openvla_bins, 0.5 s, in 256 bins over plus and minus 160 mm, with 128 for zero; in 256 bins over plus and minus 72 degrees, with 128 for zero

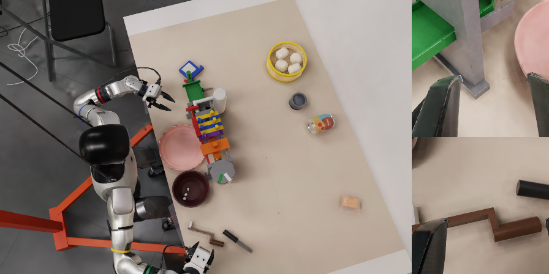R -3 378 1215, 35 -46 81, 89 44 -13, 50. L -140 -124 1413, 86 45 25, -40 89 -23, 34. Camera 1413, 0 -30 -95

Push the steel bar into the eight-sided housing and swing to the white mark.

128 128 128 128 128 128 153 106 220 116 134 134 185 104
